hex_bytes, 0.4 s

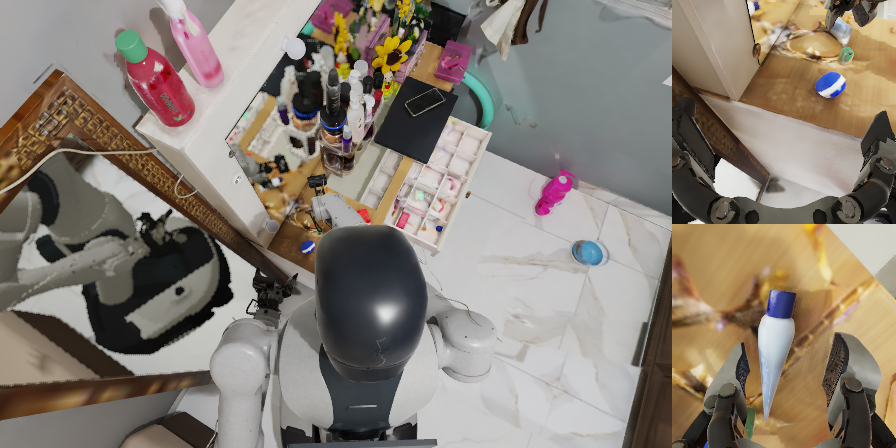R -51 1309 480, -8 94 34, 97 0 23, 65. L -211 1225 217, 12 25 96, 99 0 -12, 121. Camera 1449, -1 95 30, 100 1 0

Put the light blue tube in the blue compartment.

7F28178427F37FB80CE72800800800800800800000
